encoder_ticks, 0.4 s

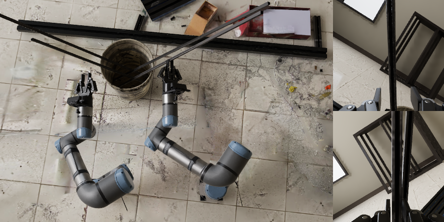R joints -35 -97 -103 20 35 30, 621 -68 553, 100 -1 0, 0 -86 -51, 20. L joints -59 -82 -129 31 59 -33, 576 360 481, 100 0 0, 0 -84 54, 44. Camera -4 -3 2386, 20 -2 -98, -1 -100 2
1645,946,877,2277,2450,2391,20,1371,1113,582,2396,2724,1678,44

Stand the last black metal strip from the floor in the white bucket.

1670,971,851,2279,2425,2390,44,1371,1113,582,2396,2724,1678,44
